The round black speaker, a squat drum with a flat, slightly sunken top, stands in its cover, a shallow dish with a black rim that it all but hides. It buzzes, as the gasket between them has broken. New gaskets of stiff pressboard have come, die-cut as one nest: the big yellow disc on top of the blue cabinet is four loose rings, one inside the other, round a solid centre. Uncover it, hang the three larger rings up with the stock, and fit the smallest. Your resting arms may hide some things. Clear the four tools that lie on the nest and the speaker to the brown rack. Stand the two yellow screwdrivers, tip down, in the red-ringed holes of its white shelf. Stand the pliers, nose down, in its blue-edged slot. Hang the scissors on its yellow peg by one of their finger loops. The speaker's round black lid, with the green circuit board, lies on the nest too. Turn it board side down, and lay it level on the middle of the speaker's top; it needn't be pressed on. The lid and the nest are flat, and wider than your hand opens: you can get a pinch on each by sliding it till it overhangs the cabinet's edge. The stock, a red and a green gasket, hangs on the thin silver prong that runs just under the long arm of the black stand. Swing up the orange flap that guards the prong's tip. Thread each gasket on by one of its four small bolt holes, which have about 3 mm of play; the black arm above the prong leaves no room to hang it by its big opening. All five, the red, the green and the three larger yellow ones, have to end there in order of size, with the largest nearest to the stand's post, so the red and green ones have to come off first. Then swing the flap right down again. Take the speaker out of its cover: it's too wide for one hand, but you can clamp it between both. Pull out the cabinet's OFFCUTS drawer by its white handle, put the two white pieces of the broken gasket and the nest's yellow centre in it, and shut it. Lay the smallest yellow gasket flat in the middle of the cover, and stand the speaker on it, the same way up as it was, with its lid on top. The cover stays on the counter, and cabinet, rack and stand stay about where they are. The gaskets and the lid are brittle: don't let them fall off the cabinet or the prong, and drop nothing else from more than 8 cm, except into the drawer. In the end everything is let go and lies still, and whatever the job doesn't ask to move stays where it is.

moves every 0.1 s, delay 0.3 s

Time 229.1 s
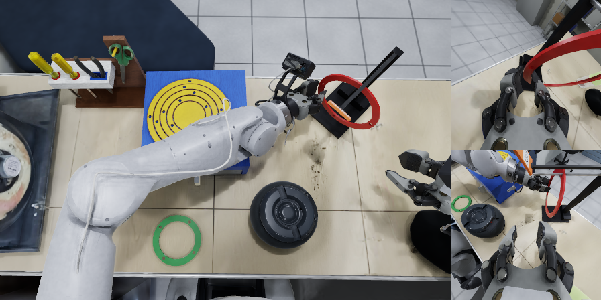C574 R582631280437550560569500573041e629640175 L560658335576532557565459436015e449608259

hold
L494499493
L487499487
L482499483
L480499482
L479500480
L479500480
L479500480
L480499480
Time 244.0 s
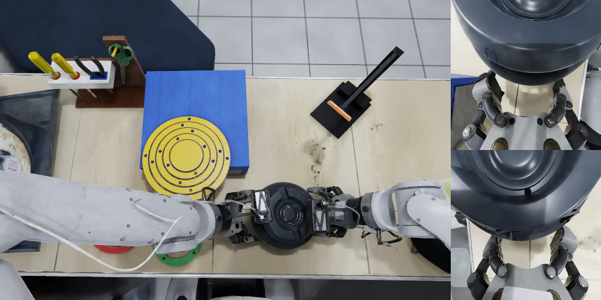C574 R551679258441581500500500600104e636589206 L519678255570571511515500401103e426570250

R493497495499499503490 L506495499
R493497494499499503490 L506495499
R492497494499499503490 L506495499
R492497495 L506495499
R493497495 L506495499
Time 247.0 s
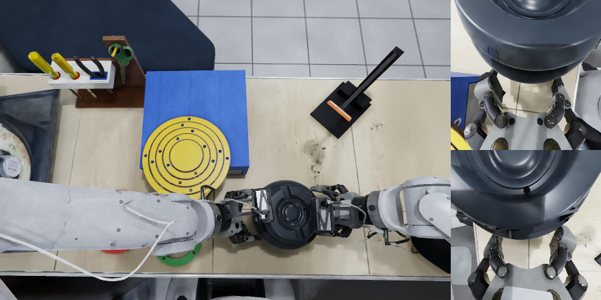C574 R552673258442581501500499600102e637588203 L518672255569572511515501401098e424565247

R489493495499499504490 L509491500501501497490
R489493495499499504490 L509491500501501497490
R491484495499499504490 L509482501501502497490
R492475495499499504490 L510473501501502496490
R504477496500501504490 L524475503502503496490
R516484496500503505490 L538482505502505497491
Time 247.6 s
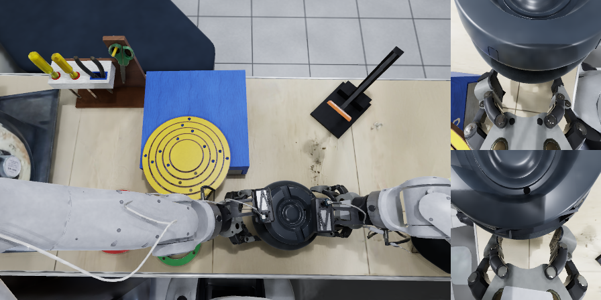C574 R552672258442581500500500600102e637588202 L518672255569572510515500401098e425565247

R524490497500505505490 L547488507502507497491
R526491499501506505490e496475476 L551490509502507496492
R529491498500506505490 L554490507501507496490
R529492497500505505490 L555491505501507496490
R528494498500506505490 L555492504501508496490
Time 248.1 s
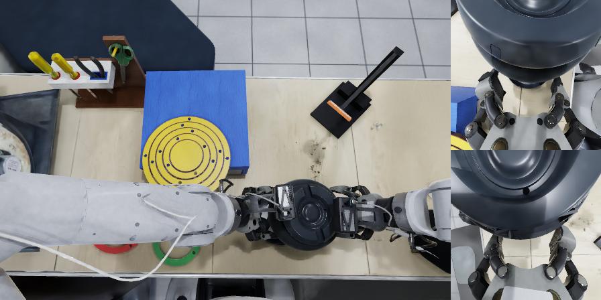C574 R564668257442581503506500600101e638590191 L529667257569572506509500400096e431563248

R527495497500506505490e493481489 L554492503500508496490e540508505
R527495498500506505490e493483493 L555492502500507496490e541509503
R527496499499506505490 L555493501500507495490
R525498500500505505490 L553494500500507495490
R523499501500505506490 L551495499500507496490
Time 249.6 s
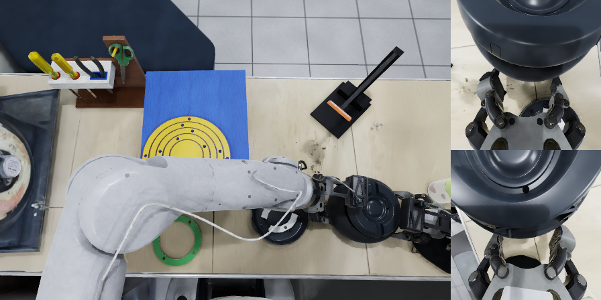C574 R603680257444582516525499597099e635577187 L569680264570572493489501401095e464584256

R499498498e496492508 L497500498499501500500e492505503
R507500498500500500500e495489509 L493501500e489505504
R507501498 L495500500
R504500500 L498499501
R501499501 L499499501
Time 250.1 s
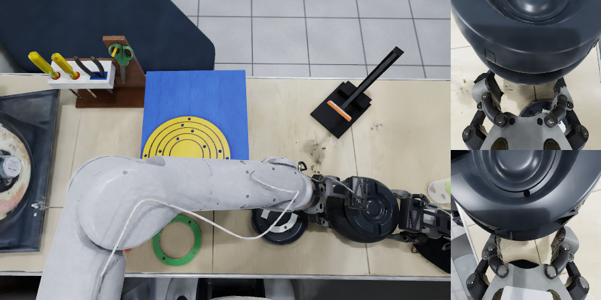C574 R601680257441579516526500597107e634575189 L569680263570571492488500401106e463585256

hold
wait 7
R507491499 L493491502
R514483497 L485482504
R518469493500504502460 L476472517501496496460
R516458488501508504460e477462492 L470467525502494492460
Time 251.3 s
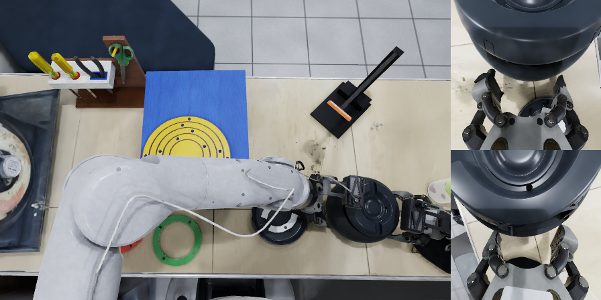C574 R602680257442580515526500597106e633572190 L567679263570571491488500401106e460585257

R509448482501511509460e471457486 L464463535502491489460
R503444476500513513460 L461461538502489488461
R485449475501513520468 L459460541502488487473
R469455475503513525482e479481480 L460459540502488486487
R452467476501510529495e487488492 L460460541502487485500e456491485
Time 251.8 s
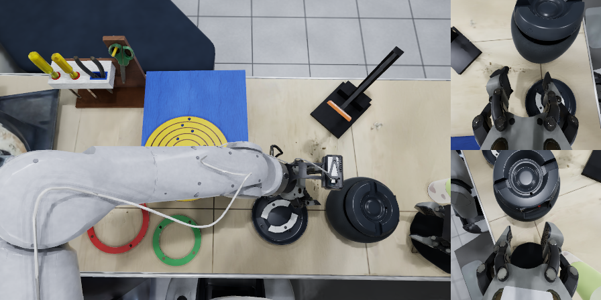C574 R607660251434572523536503593056e625560186 L554664274579562499497503400056e443577256

R446477478499507529500 L460460540502487485500e460493483
R439485484497504529500 L459461540502487486500
R436489489497503529500 L459460540501487485500
R434493493495501528500e520520518 L463463537501488486500
R433496495492500527500e525528526 L466467534502489488500
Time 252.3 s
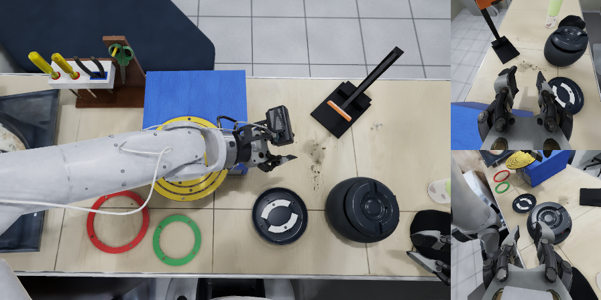C574 R587641240414536537546522586031e619554179 L534643294590539520520504402036e420573249

R432500499490498525500 L475475525501492492500
R432501503489498524500 L482482519501494494500
R433502508486498523500 L491490509501497497500
R434503510484499522500 L496497504
R436504515482500520500
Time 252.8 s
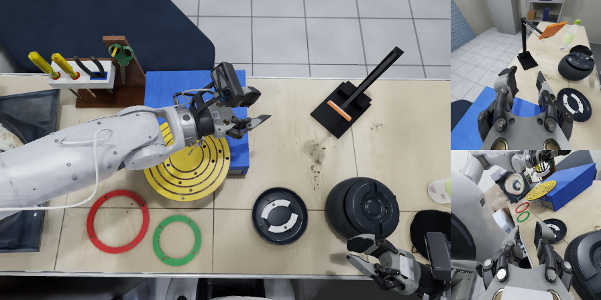C574 R555640239407501538533550580031e629569186 L518626309591519537537501407036e407575242

R438505519480502519500
R441508524478505518500
R444511528475507517500
R448514530474510515500
R452516530474512514500
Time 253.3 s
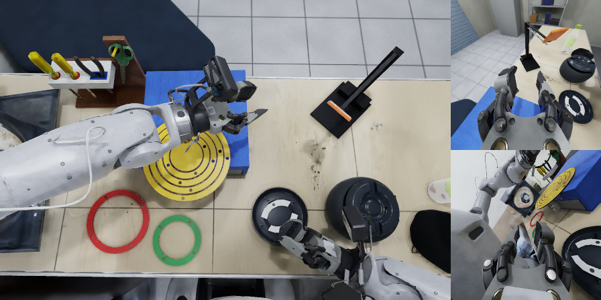C574 R523646247410487543515581557031e638610190 L516625311591518538539501408036e406575241

R459516525477512512500
R466515521480512509500e451556491
R475511515485509506500e460539491
R482507511489507506500
R491503507495504503500
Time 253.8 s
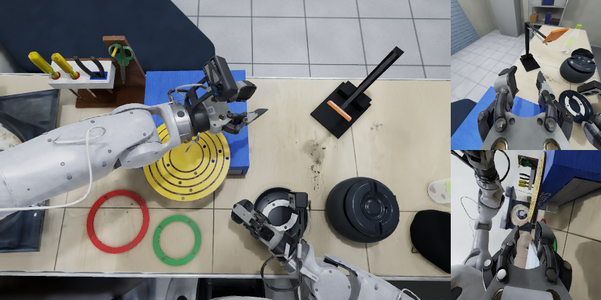C574 R501657261423495564505599513031e622651187 L516625311591518538539501408036e406575241

R495500501
hold
hold
hold
R494500504
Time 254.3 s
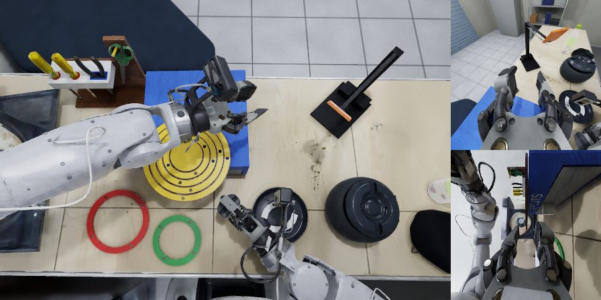C574 R495660265429500571500600500031e611662185 L516625311591518538539501408036e406575241

R490500509
R488500511
R489499510
R490499509
R491499509
R495499505500500501470
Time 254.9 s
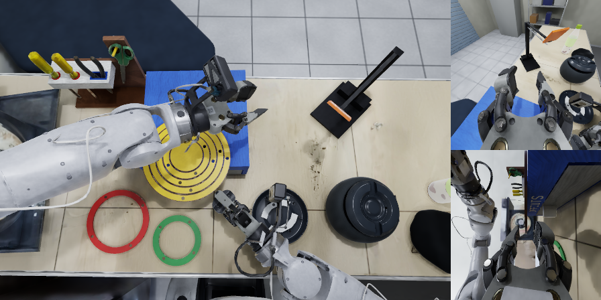C574 R492660268429500571501600500031e607664187 L516625311591518538539501408036e406575241

R498499502500500501470
R499500500500500500482
hold
hold
hold
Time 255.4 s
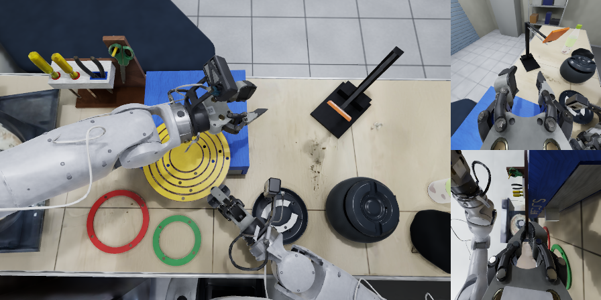C574 R489660271429500571500600500005e604666189 L516625311591518538539501408036e406575241

R500496500
R500492500
R500485500
R500480501
R500478501
R501480501
R501486501
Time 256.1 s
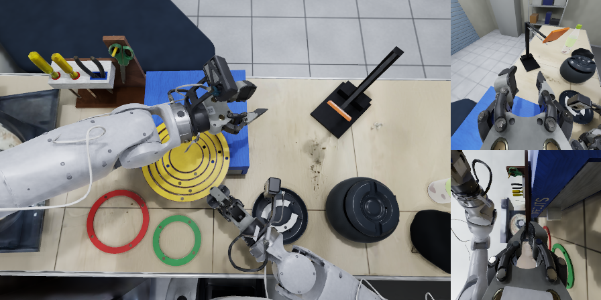C574 R489658270429501571501600499005e604666189 L516625311591518538539501408036e406575241

R501493501
R501497501
R501497501
R501497501
R501497501
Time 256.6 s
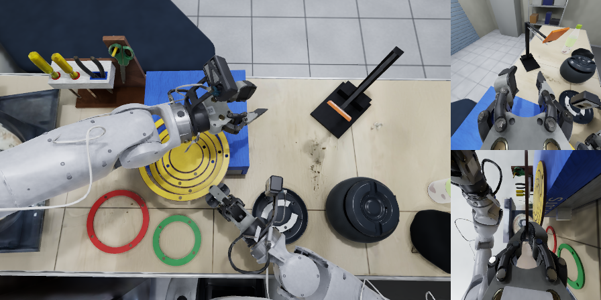C574 R489652270429500571501600500005e603666190 L516625311591518538539501408036e406575241

R500498501
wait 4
R509496497500495498496
R517492495499489496496
R532485492501483492496
R541481489502479489496
R551480486506477486496
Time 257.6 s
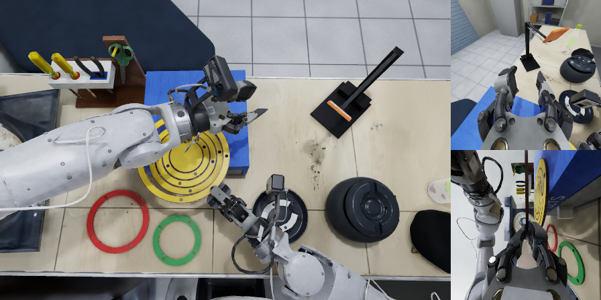C574 R490651269425501566501600499005e608663191 L516625311591518538539501408036e406575241

R555481483509475485496
R557485482512477483496
R558487483515480482496
R557488484518482481496
R556489487520484480496
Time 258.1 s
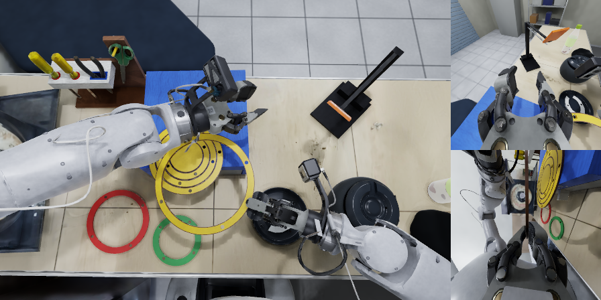C574 R511640260405512530515598510005e633631193 L516625311591518538539501408036e406575241

R554487496521487479496e480406478
R552482504523491480496e479439471
R547481514524494481496
R543481521525496481496
R537487531524500480496
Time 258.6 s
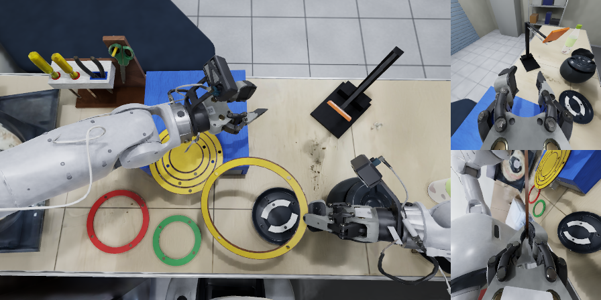C574 R537630253406532508532581550005e636580187 L516625311591518538539501408036e406575241

R532493538523503479496
R524508543520506478496e504507505
R519519546517508477496e507509515
R510528541512509480496
R505534536509509481496
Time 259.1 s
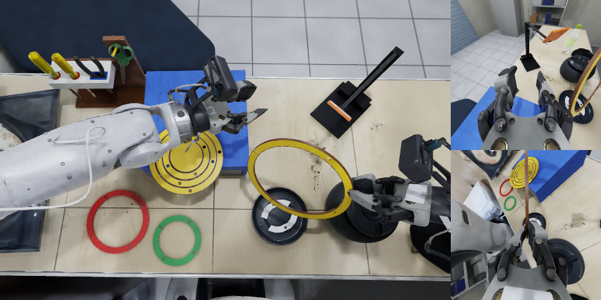C574 R554624265419555521549543576005e631571179 L516625311591518538539501408036e406575241

R506528528505506487496
R510519522502503493496
R516509521501502496496
R517504517
R511502510e502506505
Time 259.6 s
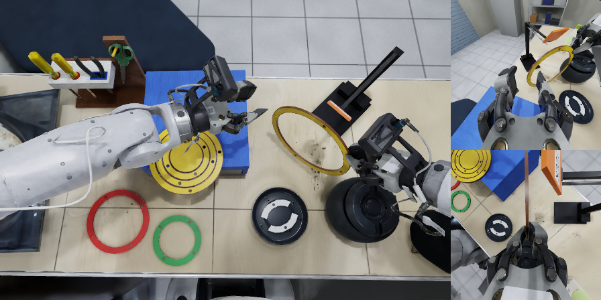C574 R562637287448571547570504572005e633572190 L516625311591518538539501408036e406575241

R505502504e503506502
hold
hold
R502500501
R502500501
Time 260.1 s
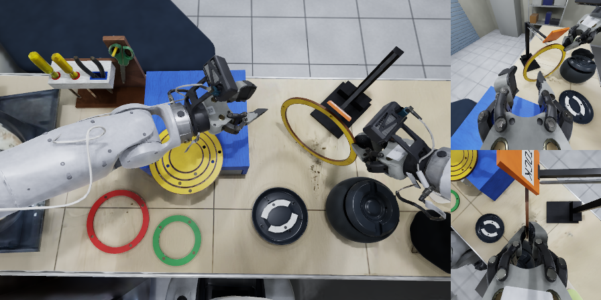C574 R566639292450572548570502571005e633573193 L516625311591518538539501408036e406575241

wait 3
R505502503501501500496
R510503506502501500496
R511502507
R509501507
R508501507
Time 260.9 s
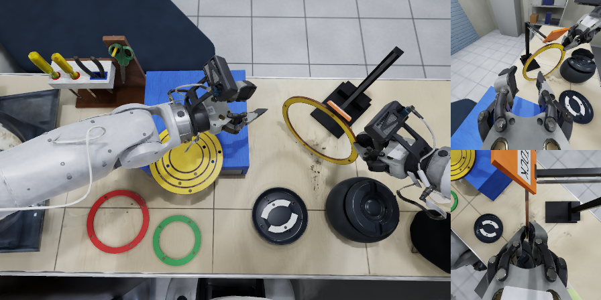C574 R568639293451572549571501571005e633574193 L516625311591518538539501408036e406575241

R507500508
R505500505
R502500502
hold
hold
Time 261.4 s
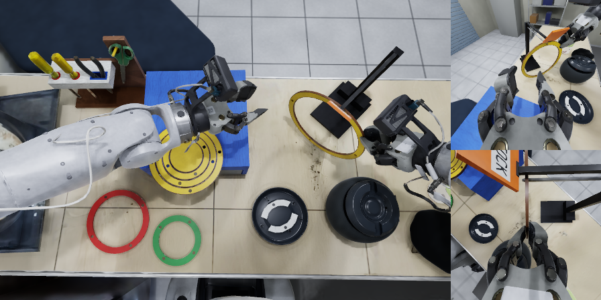C574 R572639296451572549571500570005e634575194 L516625311591518538539501408036e406575241

R507500507
R513500513
R519501519
R521501520
R522501521
R522501521
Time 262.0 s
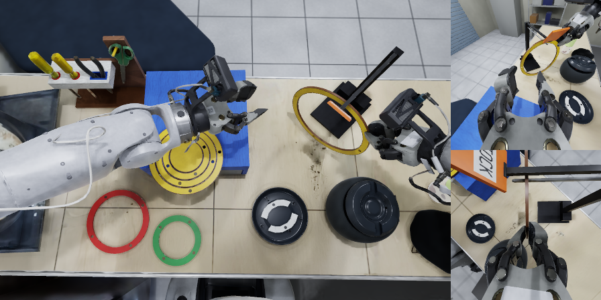C574 R575639300450572549571501570005e633575196 L516625311591518538539501408036e406575241

R521501521
R521501521
R518501518
R516502516
R509502509500500499514
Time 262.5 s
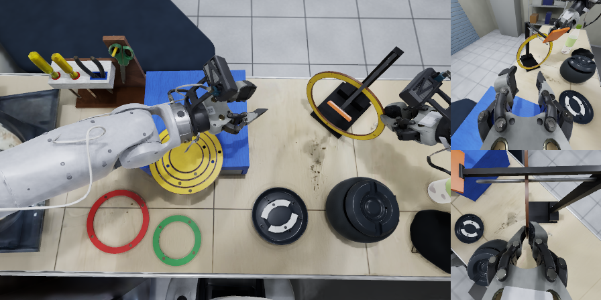C574 R586639310450571549571500570005e632574203 L516625311591518538539501408036e406575241

R503501503500500499513
R499500500500500500511
hold
hold
hold
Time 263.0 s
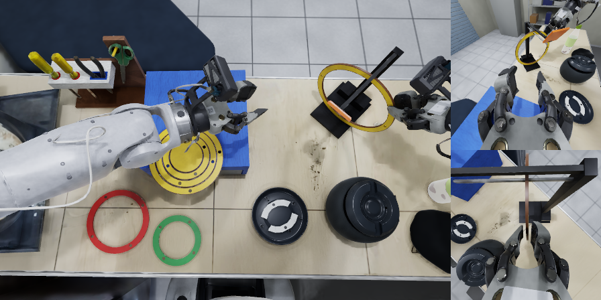C574 R591640315451572550571500570016e630573207 L516625311591518538539501408036e406575241

hold
hold
hold
hold
hold
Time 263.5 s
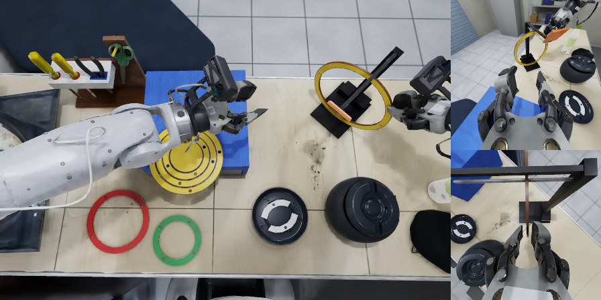C574 R591640315451572550571500570017e630573207 L516625311591518538539501408036e406575241

hold
hold
hold
hold
hold
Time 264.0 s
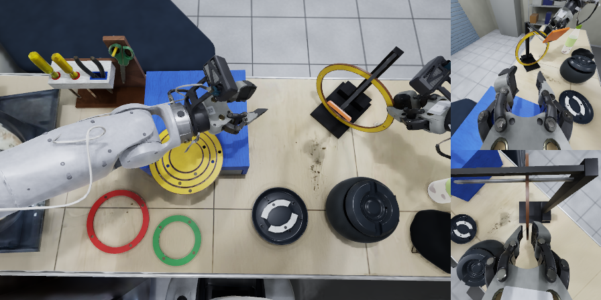C574 R591640315451572550571500570017e630573207 L516625311591518538539501408036e406575241

hold
hold
hold
hold
hold
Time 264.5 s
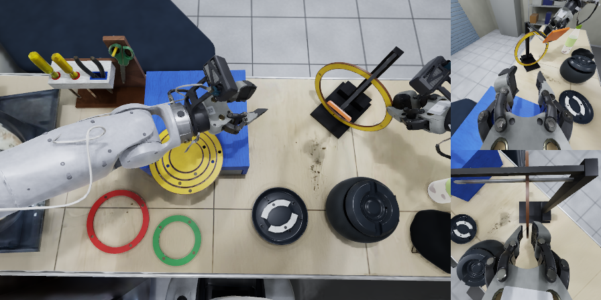C574 R591640315451572550571500570017e630573207 L516625311591518538539501408036e406575241

hold
R505492494
R510484488
R501482482500502504513
R488486477499504508513
R468494469498505513509
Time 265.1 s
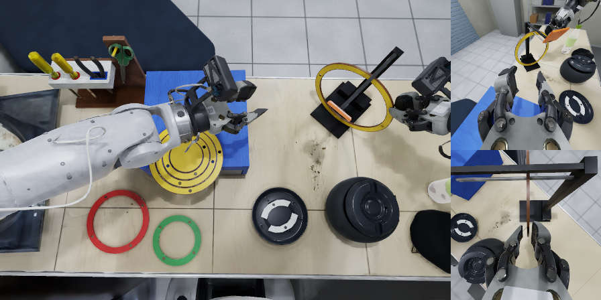C574 R592638313451572549571500570017e631574205 L516625311591518538539501408036e406575241

R455498466498507517500
R445503463496507521500e513533470
R441504463496506523500e507522475
R438508467494505525500
R440513469492505525500
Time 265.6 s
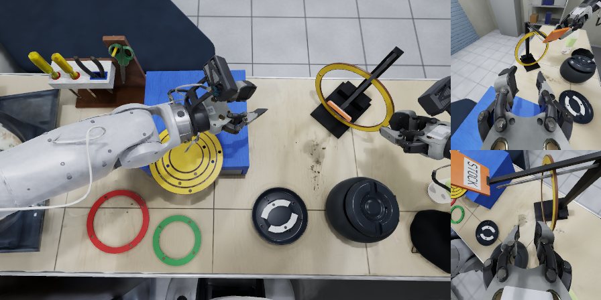C574 R580635300444564552577518561030e636581192 L516625311591518538539501408036e406575241

R439518474488505526500
R437520476485505526500
R434518479482506526500
R433516479481507526500
R431512481483509527500
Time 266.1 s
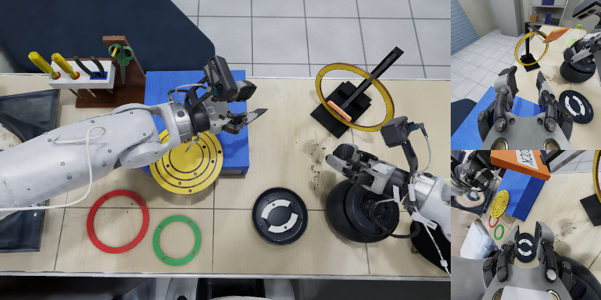C574 R551641286427543553567558546030e638594188 L516625311591518538539501408036e406575241

R431513480483510527500
R431515479487511528500
R433517479490512528500
R440522479492510526500
R448523482494510524500
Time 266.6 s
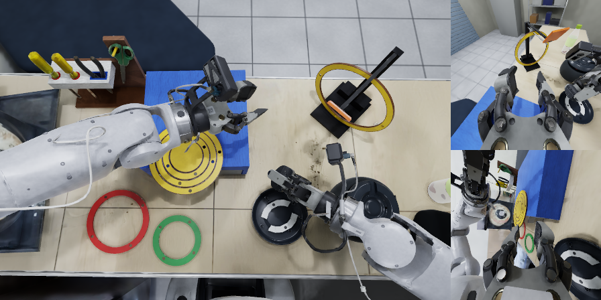C574 R520650278422526558540591513030e633631194 L516625311591518538539501408036e406575241

R462521487496508518500
R471516489497505513500
R486509496498503507500
R495504498
hold
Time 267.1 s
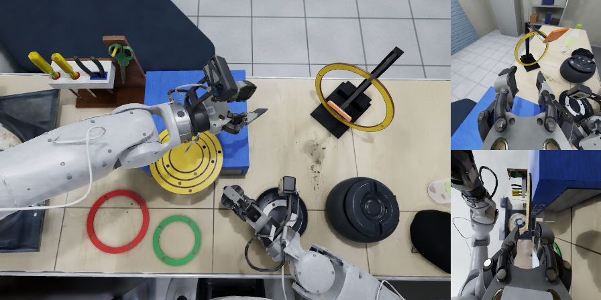C574 R496659270428502570504600502030e612661189 L516625311591518538539501408036e406575241

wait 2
R495500505
R490500511
R489500513
R489499511
R490500509
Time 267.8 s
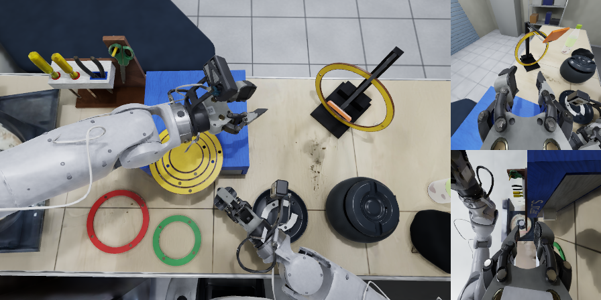C574 R493660270430500571500600500030e607664188 L516625311591518538539501408036e406575241

R490500509
R494500505500499500470
R497500502500499500470
R499500500500500499482
hold
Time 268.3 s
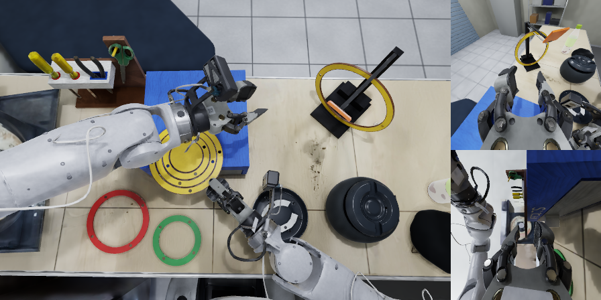C574 R488660275429500571499600500024e602667191 L516625311591518538539501408036e406575241

hold
hold
R500497500
R500493500
R500486500
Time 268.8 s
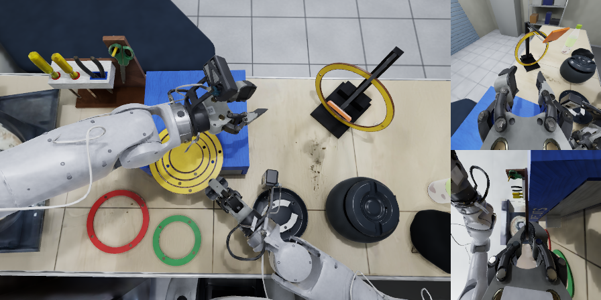C574 R488660275429500571500600500005e602667192 L516625311591518538539501408036e406575241

R500480501
R500479501
R500480501
R501487501
R501492501
